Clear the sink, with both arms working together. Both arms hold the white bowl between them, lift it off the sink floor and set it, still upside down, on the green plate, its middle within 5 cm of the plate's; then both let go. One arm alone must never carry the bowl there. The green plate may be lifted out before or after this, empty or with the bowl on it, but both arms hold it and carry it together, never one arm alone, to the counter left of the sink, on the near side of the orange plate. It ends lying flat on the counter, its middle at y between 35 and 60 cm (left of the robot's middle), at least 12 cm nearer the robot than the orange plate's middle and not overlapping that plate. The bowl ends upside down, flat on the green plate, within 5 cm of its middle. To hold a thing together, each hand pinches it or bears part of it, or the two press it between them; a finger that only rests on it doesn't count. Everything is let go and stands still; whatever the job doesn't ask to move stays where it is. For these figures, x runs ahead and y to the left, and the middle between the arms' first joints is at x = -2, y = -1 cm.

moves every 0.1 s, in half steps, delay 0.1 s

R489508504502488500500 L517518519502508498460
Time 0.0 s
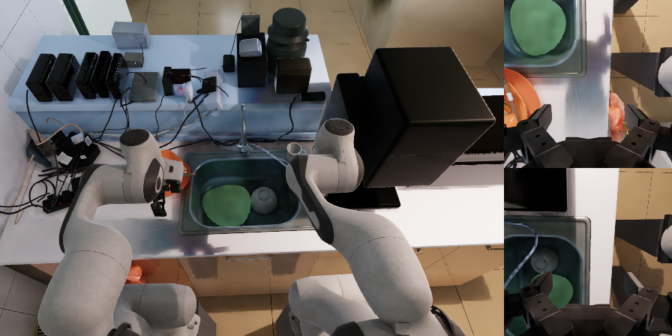C558 R553727367499600498506498400085e561642250 L431730360499600496504496400085e434642245

R477516506504478499500 L532538538505518495460
R459528511508462499500 L556568561508530491460
R445542512508450499500 L573598576506538489460
R437558513509444498500 L584618584506542487460
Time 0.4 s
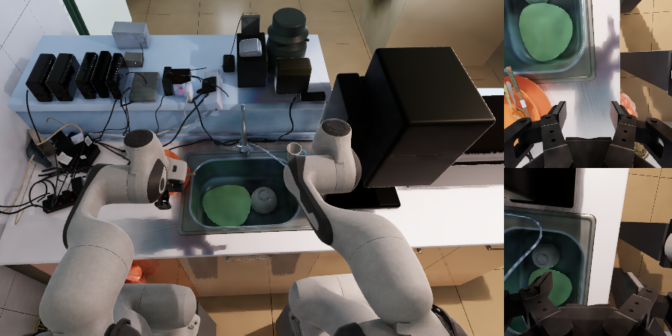C558 R550727368499600501517501401085e562642250 L435733365500600502495502400047e433640249

R434566514509440498500 L585626589505544485460
R434572516509440498500 L583628588505546485473
R434574516509438498500 L578626587505546485488
R434578516509438498500 L574622587506546487500
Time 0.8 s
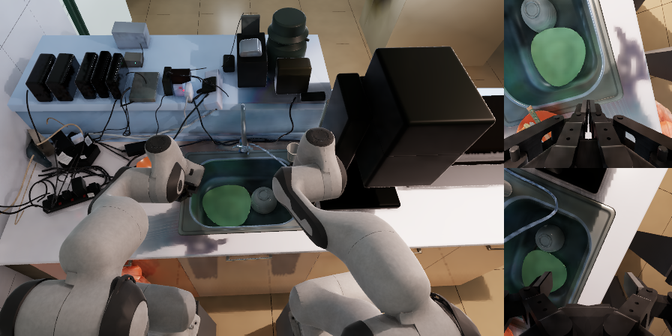C558 R540734371498600507544507411085e565640253 L447749378508599508473510404002e432635267

R434580518511438498500 L571618588506546487500
R436586519511438498500 L569620588508544487500
R435590521509438498500 L567622588508544487499
R435596521509438498500 L562626584508544489499
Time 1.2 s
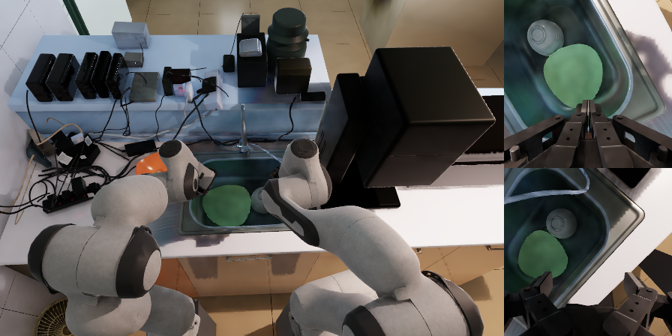C558 R530744374495599512570512429085e566638261 L458764389518598511452518414001e435635289

R435602523509438498500 L560628584510546492499
R436610525509440496500 L560630582510546492499
R436618527509440496500 L563632579512546490499
R440632530507440495500 L561636576512544488499
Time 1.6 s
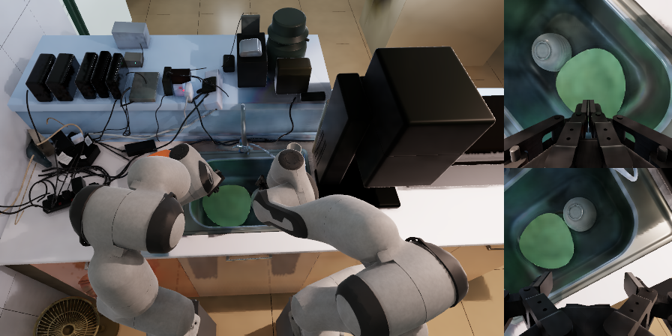C558 R520756378491598517588516455085e563635275 L467781399526596511434526429001e442641311

R441642534507438497500 L558640574512544488499
R448656539507440497500 L558640574511542486499
R455666547507442495500 L559642576511542486499
R470670555507448493500 L565636579511538486499
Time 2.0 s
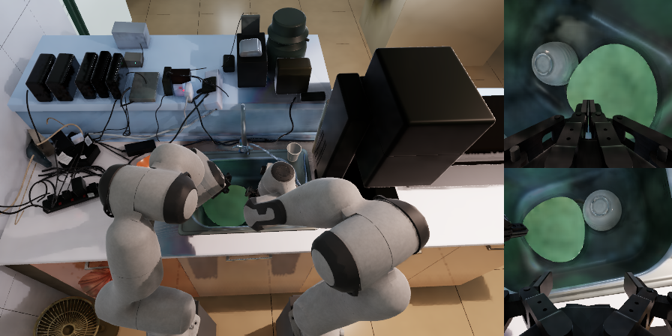C558 R511774381485597519597518485085e553636296 L476798407533594510421533449001e445653330

R477634547505464493500e420566660 L550600562508524489499
R483642548505464495500e463586680 L554596563508520489499
R499650551504468499500 L563590564508520489499
R515660553504470501500 L574592572510522490499
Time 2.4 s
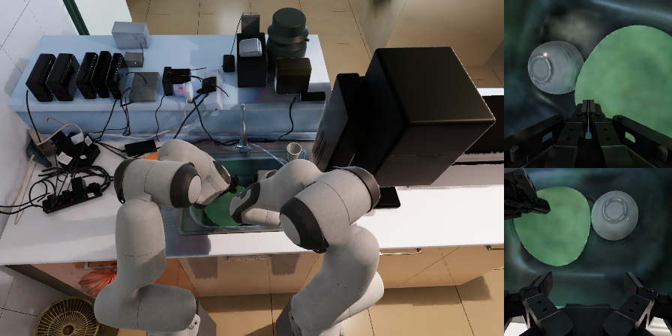C558 R509793387485597520599514507085e543644319 L483813415539592508416539463001e444667344

R527660552502478502500 L577592577508518491499e502620567
R532656548502482502500 L576592575507516493499e507620560
R527638542502484502500 L567584569505512495499
R520620536502486502500 L560574564503506496499
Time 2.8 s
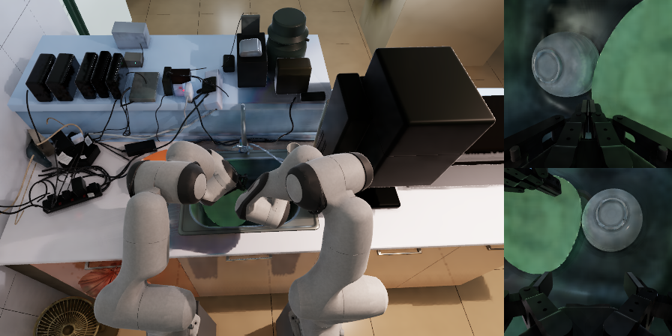C558 R515813393483597519597513519085e549659342 L494823424543590507414544473001e445680352

R515598531501490504500 L551564554
R513582529504492503500 L551554546500502498499
R508556522504494503500 L535540529e516558515
R503536515 L521530518
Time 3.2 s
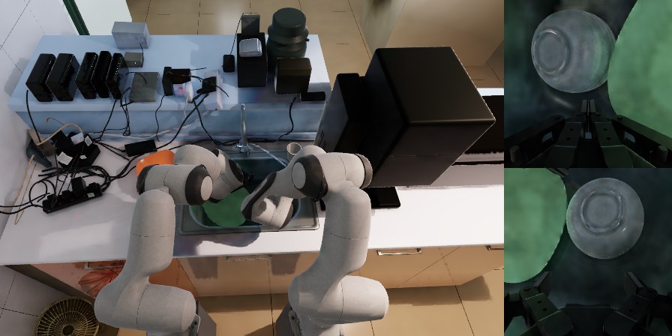C558 R518827397481596519596514523085e555672353 L501831432545589508414546476001e448691356

R499520508 L508522510
R495510505 L503516505
R495506505 L502514502
R497508504 L502514500
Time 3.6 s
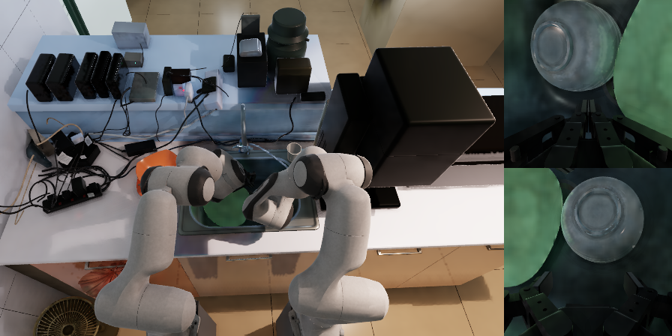C558 R519829398481596519596514524085e556676355 L503832433545589509414546477001e449694356

R498508502 L502512500
R500508500 L502510500
R500506500 L500506502
hold
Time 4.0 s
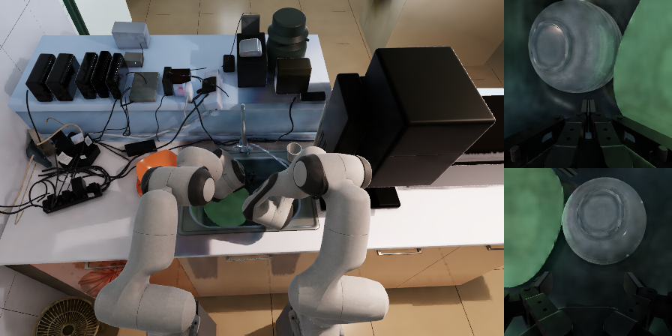C558 R518830398481596519596514525085e557677356 L503834433545589508414545476001e449695357

hold
hold
hold
hold
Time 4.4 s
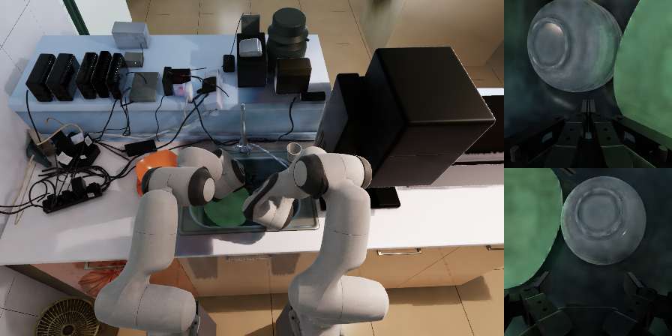C558 R519831398480596519596515525085e557678356 L503834434545589507414546476001e449696357

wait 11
R510518502 L511510506
R517540507 L524522515500502500499
R522560512500498500500 L535534521
R523578516 L542546528
R519582518 L540556528
R513578519 L536560527
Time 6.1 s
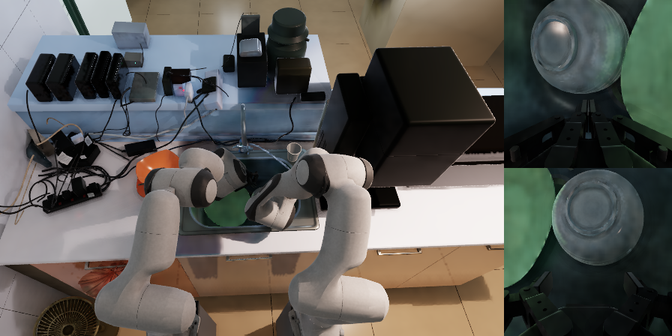C558 R521835399480596519596515525085e559681358 L506836435545589506414545477001e450698357

R505566517 L528558523
R499554516 L523552520
R499540518 L518538513
R499528518 L513528506
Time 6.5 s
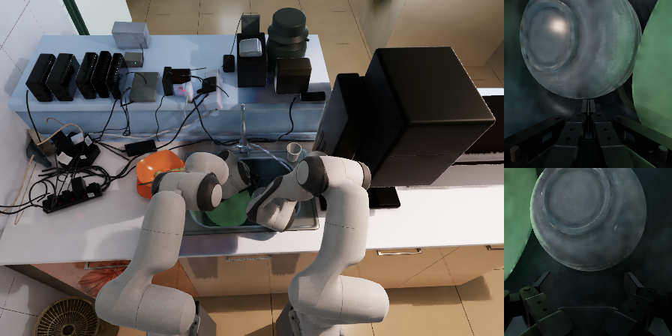C558 R522843400479596518596516525085e561689361 L510842436545589506414545477001e453705358

R501520518 L512520500
R501516516 L513516496500500500499
R499516516503498496500 L516516493
R499516518 L517518487
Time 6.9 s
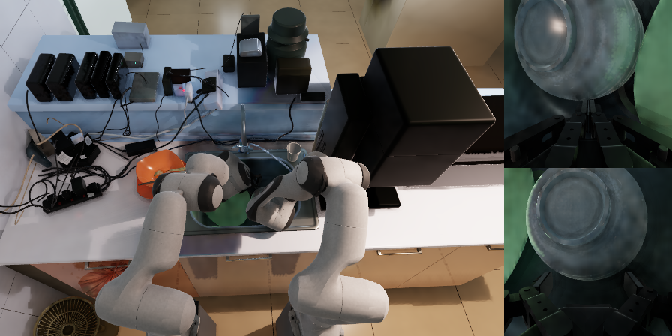C558 R522844402479596519596516525085e561691362 L510843436545589506414545477001e454706358

R498516520505498497500 L517520483498502500499
R496518522 L518520479
R495516528507498497495 L519522475496502499499
R494514533507498497495 L522524469494502499499
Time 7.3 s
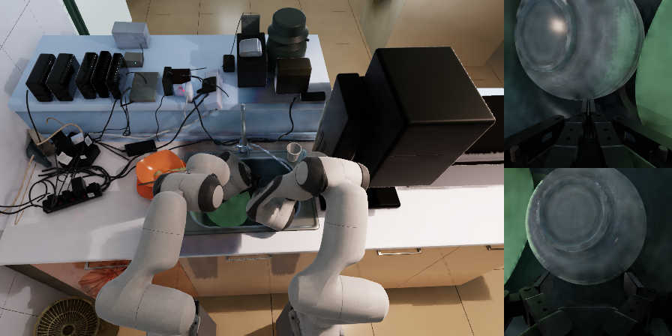C558 R522844403479596520596516525085e561691362 L511843435545589506414545477001e454706358

R493512539509500498492 L525524464492504499499
R494508542509500498500e481516505 L528524456492504499499
R493504550511500498492 L532524449490506498499
R491502559513502498495 L537526440488506498499
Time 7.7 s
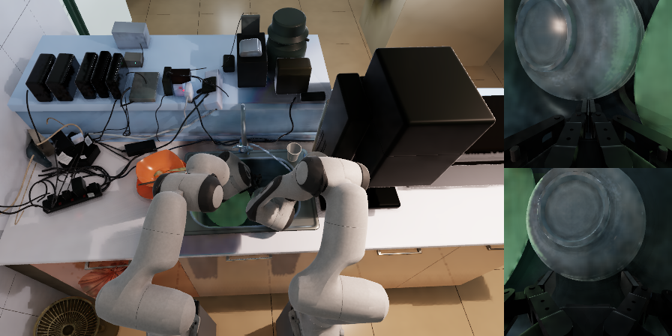C558 R522844403479596520595515526077e561691362 L510843436545589506414545477001e454707358

R490496567514502499492 L541524432486508497499
R488490579516502499500e479510504 L542522424484508497499
R490470579516502499500 L546510425484508497499
R494450580516504499500 L552500424484508497499
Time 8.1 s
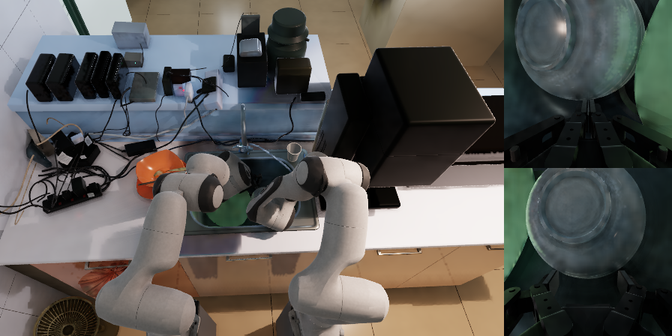C558 R522844402479596520595515526069e561690362 L510843436545589506414545477001e454706358

R498430579516504499500 L556480425484508497499
R498412579516504501500 L558460425484508497499
R494388576514504501500 L553440422484510497499
R489374569514504503500 L546426415482510497499
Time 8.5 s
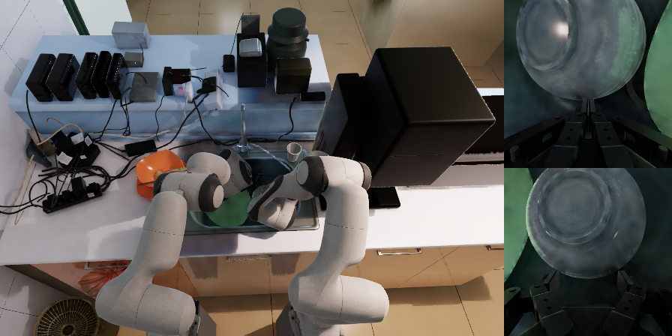C558 R524841404480596521595514526069e561687360 L512839438545589507414546477001e454704357

R483392562512502502500 L541446410482510499499
R479414559512502502500 L536470405482510499499
R477440557512502502500 L534496403482510499499e502462490
R475456557512504502500 L534512403482510499499
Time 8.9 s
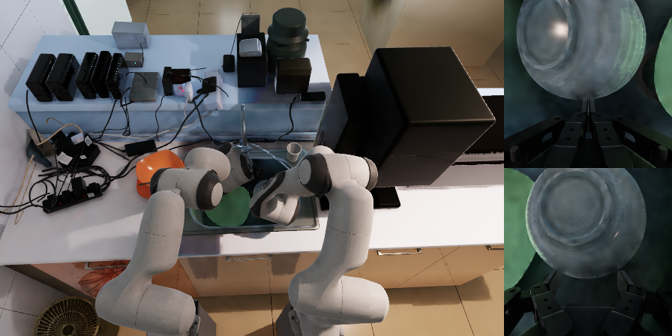C558 R525831405480596521595514527069e561678357 L513829439546589508414546477001e454697356

R475464560512504502500 L533518406482510499499
R476464565514504503500 L535516411482510497499
R476462567514504503500 L536514413482508497499
R477462569514504503500 L536514415482508497499
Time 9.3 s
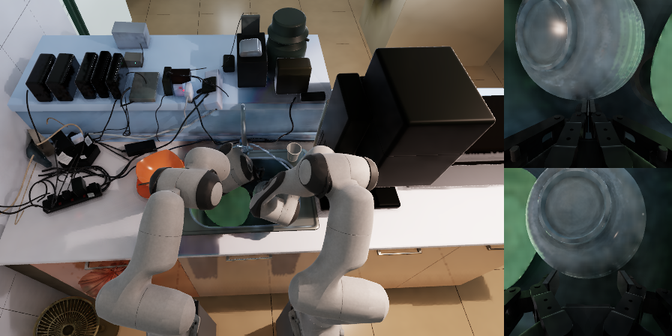C558 R525831403480596520595514527069e561677356 L513829437545589507414545477001e454696356

R477462569514504503500 L536514415482508497499
R467462567516498503500 L522512413484502497499
R456462565518492503500 L509512408484496499499
R442462563519482506500 L491510403484486499499
R434464559521474506500 L478506398484480501499
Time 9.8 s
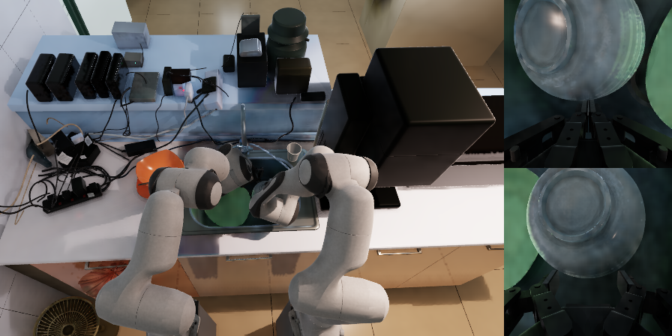C558 R523831403479596520595514529069e561677356 L510830437544590508414544474001e453696356

R429466554521470506500 L474502396484474499499
R426470550521468506500 L477496394484472499499
R424474547521466508500 L481492393486470497499
R421478544521466508500 L483492393486470497499
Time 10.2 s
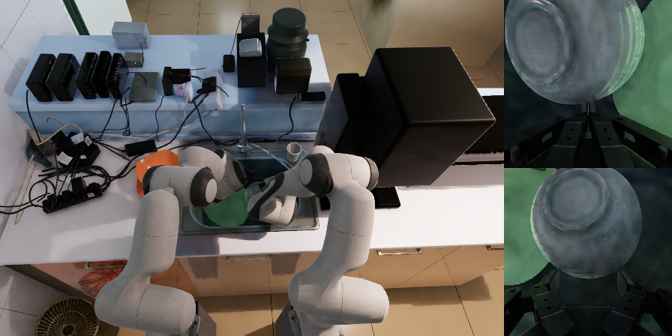C558 R517829403475595520589514543069e561677356 L499832434539591514418541461001e450692355

R417482542521466510500 L486490396486470497499
R414484537518466511500 L488490398484472497499
R412486537518466511500 L490490401484472497499
R408488536516466511500 L493488405486472497499
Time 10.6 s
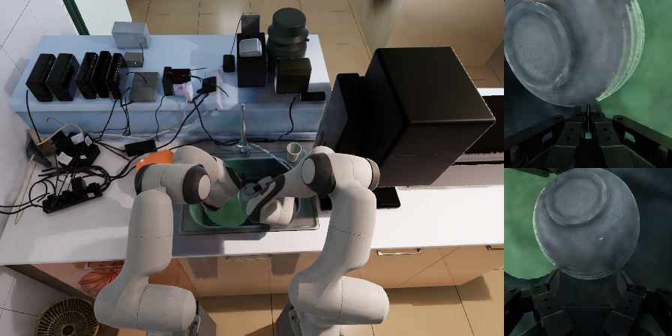C558 R511828402470593519580514558069e563678357 L488832429533592520425539446001e446688355

R406490536516464513500 L494486409486470497499
R402494535514464513500 L493486413489470496499
R398498534512464514500 L495486418489470496499e471470491
R397500532510464514500 L496486422489470496499
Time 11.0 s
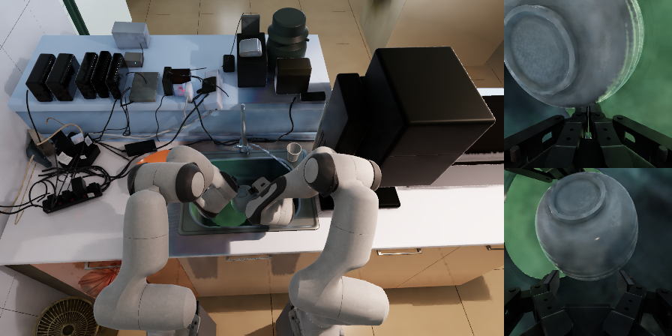C558 R504827401464592518569513571069e565680357 L477832424527593523435536433001e442685354

R393502529509464516500 L497488426489470496499
R391502529509464516500 L499490429489470496499
R391506527507464516500 L504492434489470494499
R390510525505464515500 L507494438489470494499
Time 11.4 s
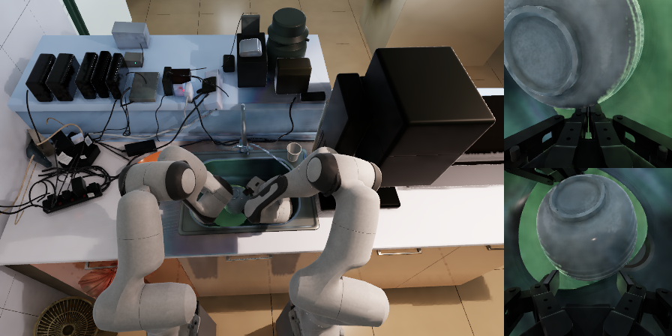C558 R497828402458590514555513582069e567684359 L466832419520594526447533421001e436684354

R394520525505468515500 L514504448489474492499
R396528526505472515500 L522514455491478492499
R408536524504478513500 L539524462491484492499
R419542520502486511500 L553534467494490491499
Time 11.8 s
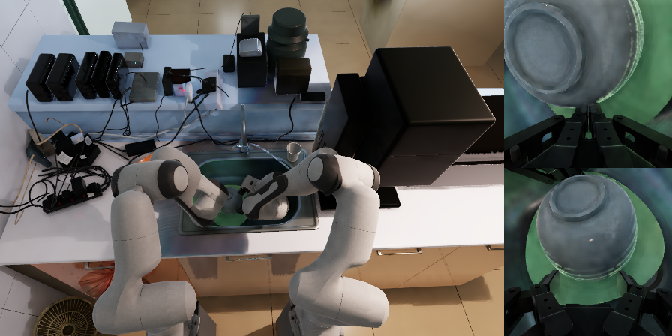C558 R490830404454588509542513590069e568688360 L457833416515595527459531414001e431684354

R430540518500490510500 L567536469494496491499
R436536519502494509500 L574536475494498489499e506536513
R440528519502496509500 L579532478494502489499
R441522520503498507500 L581526480496504489499
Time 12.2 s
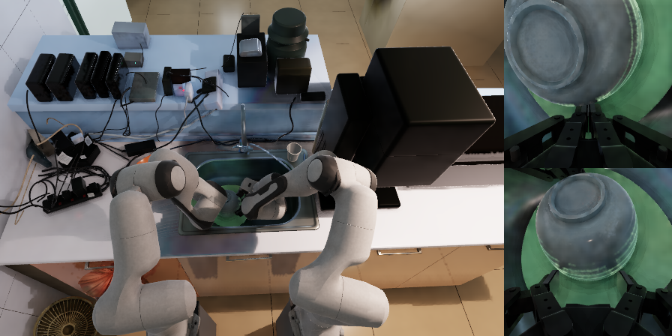C558 R488835404452587506538515592069e568694362 L455837415513596526463529412001e429688356

R441518520503498507500 L581524480496504489499
R442516518503498507500 L581522478496506489499
R442516518503498507500 L581524478496506489499
R442518516503498507500 L582526476496506489499
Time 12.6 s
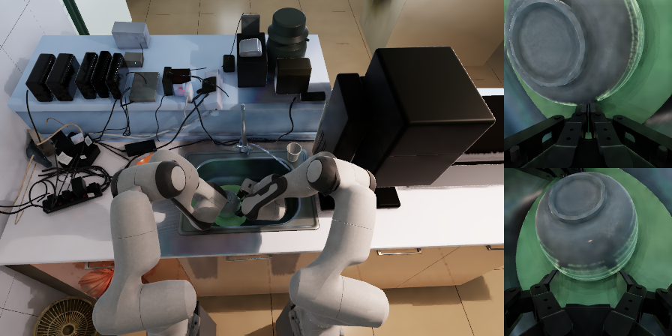C558 R488837404452587506538515591069e569697363 L455838415513596527463530412001e429689356

R442516516503498507500 L582528474494504489499
R442516516503498507500 L580532472494504487499
R448512515 L587532471492506486499
R454510516503498505500 L595532471493506484499
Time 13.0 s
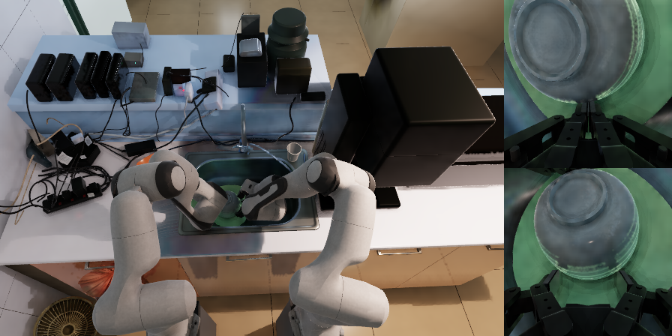C558 R488839404451587505538515591069e569698363 L455838416513595527463530412001e429690356

R469508515502498500500 L609532469491506482499
R483506513500498498500 L624532468489508480499
R492506513 L632532465490508478499
R494504511499496496500 L635532464488508477499
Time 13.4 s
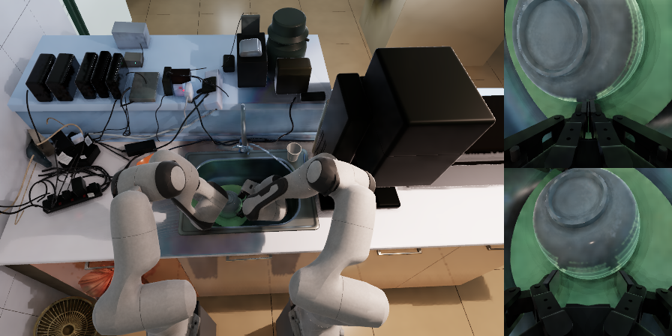C558 R490840404452588505538515591069e569699363 L456838416514595527463531412001e429690356

R494502509499496496500 L635532460488508477499
R495500507499496496500 L634532455487510479499
R493500505499496496500 L635532453487510479499
R500500500500500500500 L500500500500500500499
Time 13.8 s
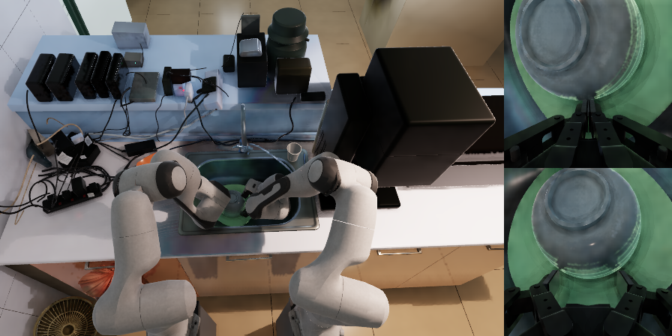C558 R495841405454589505538515591069e570697363 L461838417517595527464532412001e429690357

R500500500 L500500500500500500499
R494500499
hold
R498504498
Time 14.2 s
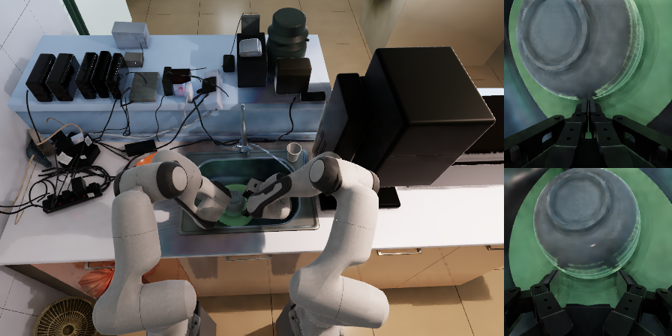C558 R496840405454589505537514592069e571697362 L462838417518595527464532412001e430691357

R498504498
R494498499 L503498496
R492492499 L507498495
R487492502 L514498492498502498499
R483490503 L520500489
R475490506502500502500 L531502485497504495499
R468490508503500505500 L540506481495504493499
R457490512503500505500 L553510475494506491499
R448490515505500507500 L567514469494506489499
R453492512503500505500 L572516464492508488499
R460496507 L579518459492508486499e505514505
R465496504502500502500 L583518456490508486499
R470496499 L589518449489506484499
R472494495502500500500 L589518445489506484499
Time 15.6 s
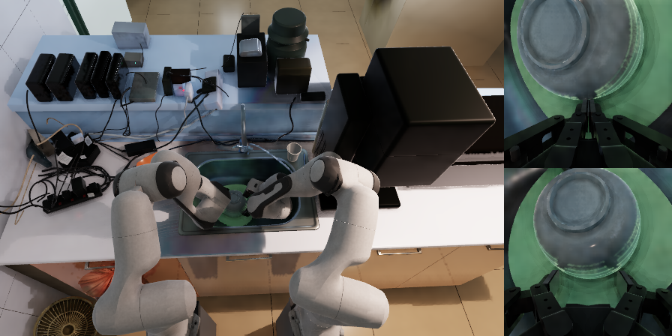C558 R496840405455589505538514592069e571697362 L463838417519594527464532413001e429691357

R475494489 L594518440489508484499
R480494486500500498500 L597518436487508481499
R482494485 L599518435487508481499
R488494486499500496500 L579516445490506486499
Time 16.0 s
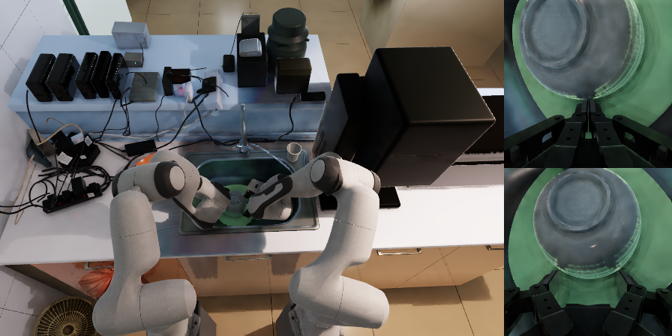C558 R497840404455589505538514591069e571696362 L464838417520594527464532412001e428691357

R494496487 L559514458492504490499
R501496486497500495515 L538506470495502495499
R507494485497500493515 L520502481498500498499
R511490484498500491514 L513492482495502503499
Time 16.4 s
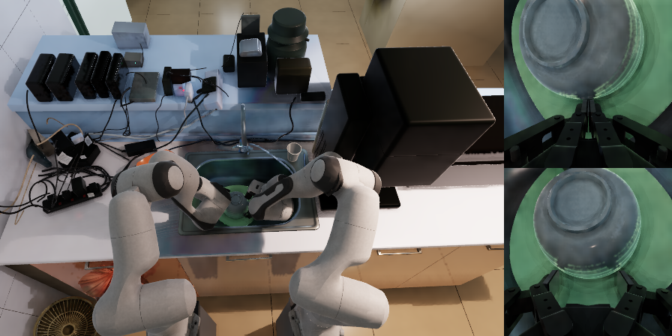C558 R498840403456590504538514592075e571695362 L465839415522594526465532412001e428691357

R515484482498498487500 L503482486494502509499
R522480482499498482500 L494474491491504517499
R528476481500498478500 L487464496488504522499
R532476479501498474500 L484458509489504528499
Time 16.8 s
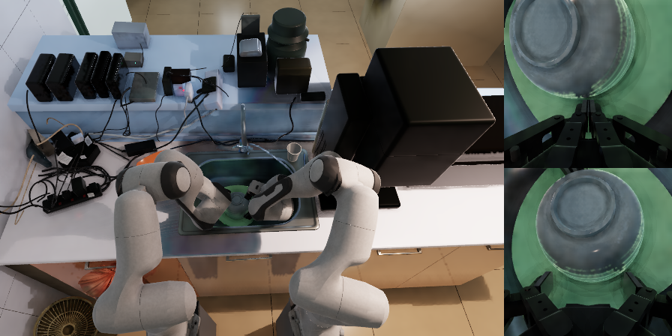C558 R499840402458591504537513592084e569693362 L465839413520596521461528412001e436688355

R535476478503498472500 L484454519490504531499
R541478477503498470500 L479464525490504533499
R543480475503500470500 L473482526490506533499
R547482474505500472500 L460498529488506530499
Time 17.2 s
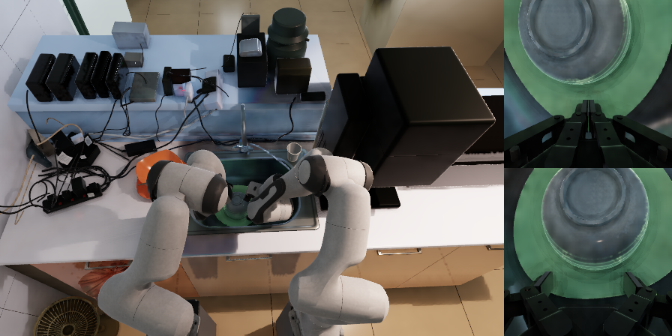C558 R502839400467594504535508593084e561687360 L463832416506599514455516412001e461680347

R545482476505500474500 L455508534487506526499
R542482479504502478500 L457516537490506523499
R538482482504502480500 L463520538491506517499
R531482485503504484500 L473522536494506513499
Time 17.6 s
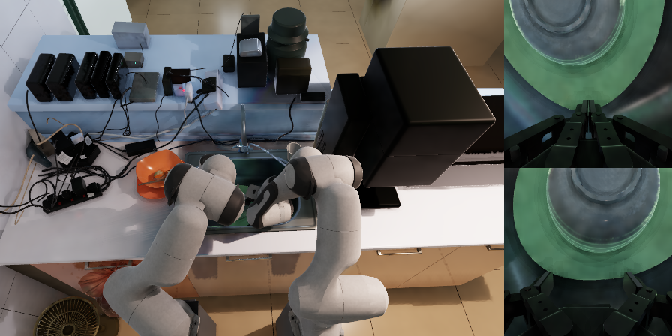C558 R507838397477597506533502594084e552682358 L457830419495600507451504413001e471681343

R528482489503504486500 L480522531494504511499
R525482488503504486500 L487518528494504509499
R524482490502504488500 L489516526495504507499
R524480490502504488500 L489514526495504507499
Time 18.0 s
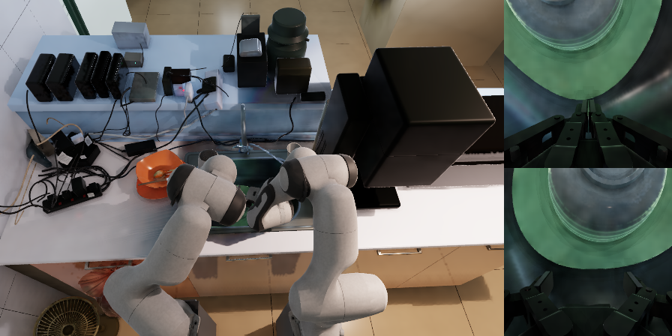C558 R510838396482598506532500595084e547680357 L453831421492600502449498414001e472684344

R520480491504504491500 L491514525497504508499
R518480493504506491500 L494514521499502506499
R513480496501506492500 L499516518
R511482496501506494500 L501516514
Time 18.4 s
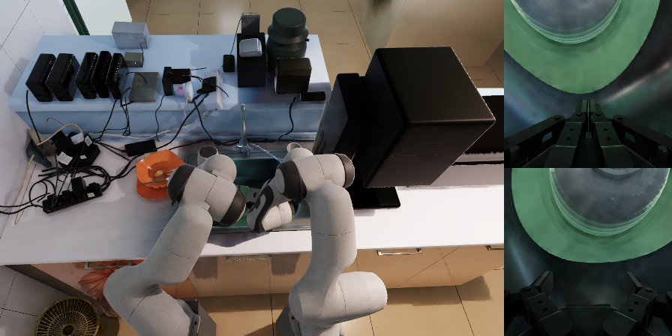C558 R512838395485599507531498595084e545679356 L452830423491600500449495414001e472686345

R509482498501506496500 L502516513
R511482498501506496500 L502514513
R509484498501504496500 L502514513
R505486497 L500512510
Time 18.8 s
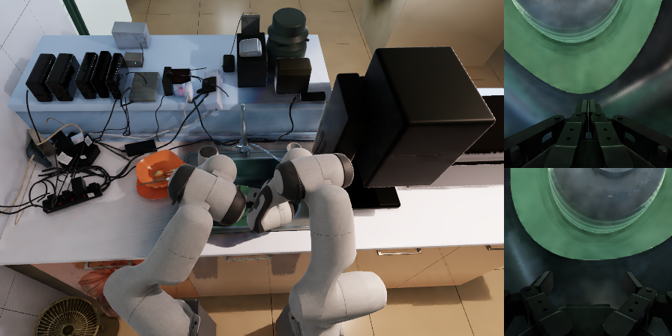C558 R513837395486599507533497595084e544678355 L452831424491600500449495414001e472686345

R500492498 L501510508
L499506504
hold
R502506500
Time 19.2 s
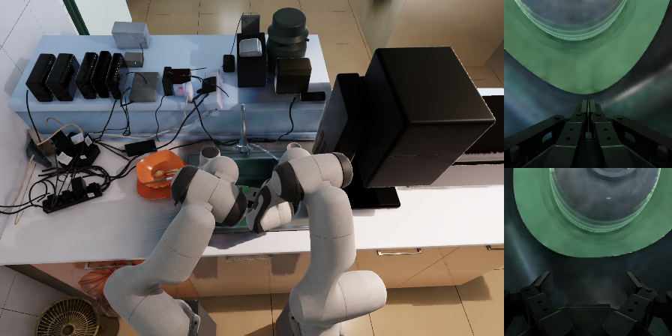C558 R513835394487599508533496594084e542676353 L452833425489599501448495415001e473689345

R502506500 L500494498
R502506500 L500494498
R500506500 L500496498
R500506500 L503496496
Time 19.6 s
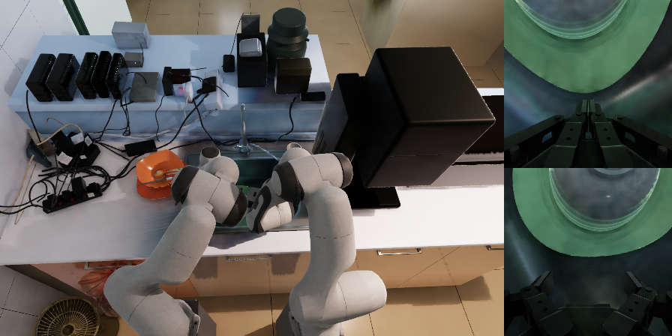C558 R513835394487599508533497594084e542676353 L452833425488599501448495415001e473689345

R500506502 L503496496
R500506502 L503496496
R500504502 L503496496
R499504504 L503496496
R497504504 L503496496
R497504504 L503496496
R495504503 L503496496
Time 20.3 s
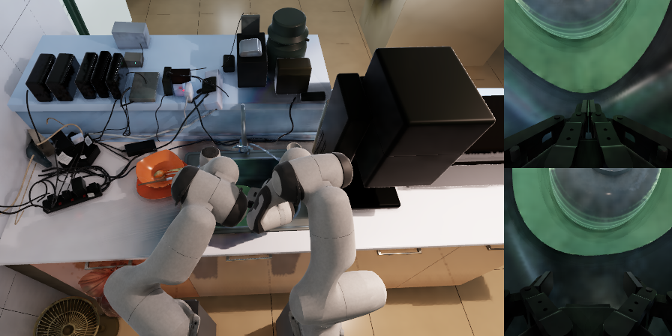C558 R514836394488599508534497594084e542676354 L452833425489599501448495415001e473689345

R495502503 L501496496
R495502505 L501498496
R495502505 L499498496
R497502504 L499500496
R498502502 L499500496
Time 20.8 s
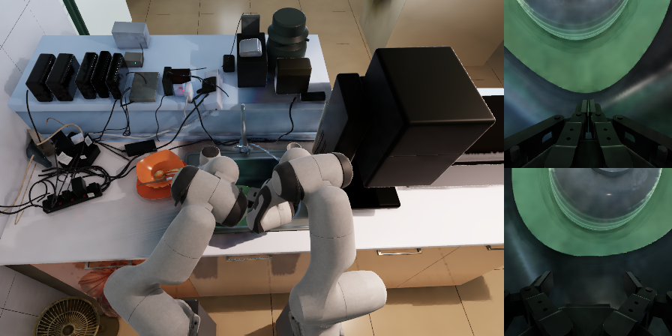C558 R513836394487599508534497594084e542676354 L452832425489599501448495415001e473689345

R500500500
hold
hold
hold
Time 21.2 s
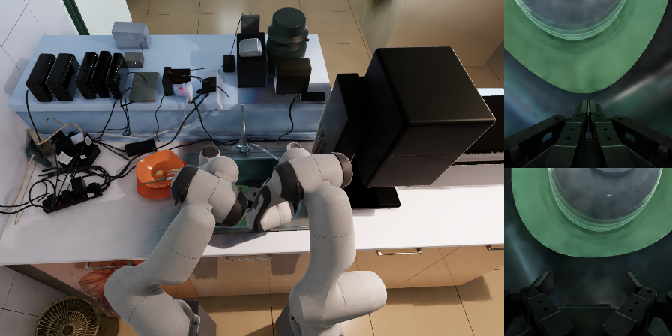C558 R513836394487599508533497594084e543677354 L452832425489599500448495414001e473689345

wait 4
R495516505 L495518505
R488532508500502502500 L490534508504500503499
R486548510 L488550510
R484558511 L485562514505500505499
R486558510 L485566516505502505499
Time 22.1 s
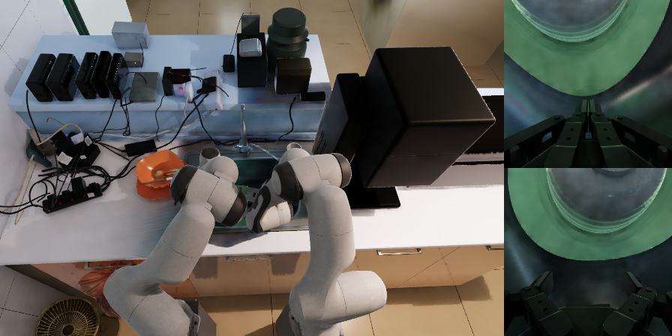C558 R512839395487599507533498594084e542679355 L452834424489599501449495414001e473689346

R488554510 L486566520506502503499
R490544510 L491560525
R490536510 L493554525
R488522512 L500546520
